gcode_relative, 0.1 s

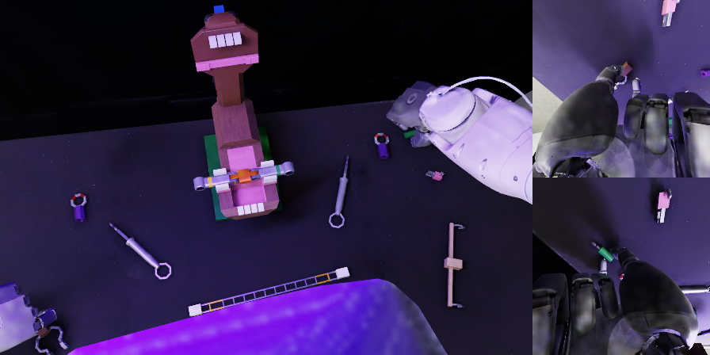R 599 -346 11, 8 -34 -94, -97 -23 0, 21, tips -46 -77 193, -44 -109 198, -27 -77 97, -7 -80 92, 12 -87 82. L 312 388 42, 21 16 -96, 60 -80 0, 29, tips -48 73 189, -45 115 195, -27 81 96, -7 82 90, 12 88 79. Camera 173 13 798, 42 -6 -91, -13 -99 0

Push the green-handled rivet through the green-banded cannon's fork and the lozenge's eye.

T1 G91 G1 X0.0 Y0.0 Z0.0 A0.0 B0.0 C0.0 S19.4
T2 G91 G1 X0.0 Y0.0 Z0.0 A0.0 B0.0 C0.0 S31.5
